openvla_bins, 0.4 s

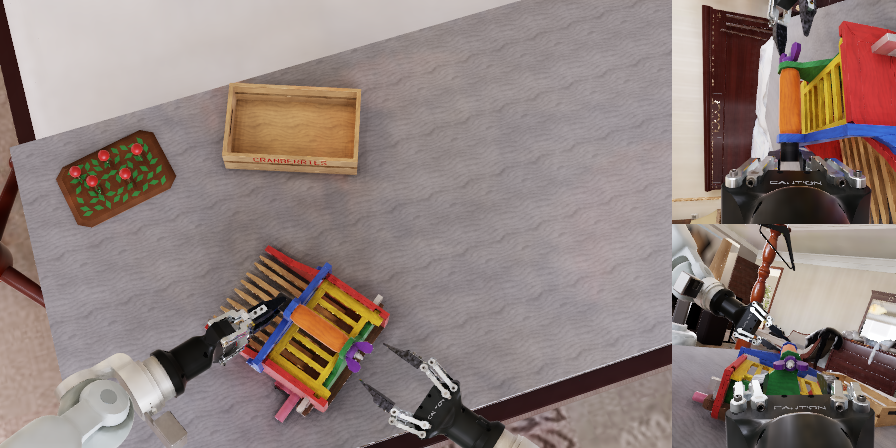R 58 198 1260, -81 -55 19, 55 -83 -5, 61. L -82 115 1279, 79 -46 40, -15 50 86, 23. Camera 1458, 0 -33 -95

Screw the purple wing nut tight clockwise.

128 128 129 128 128 128 156 128 128 128 128 128 128 0
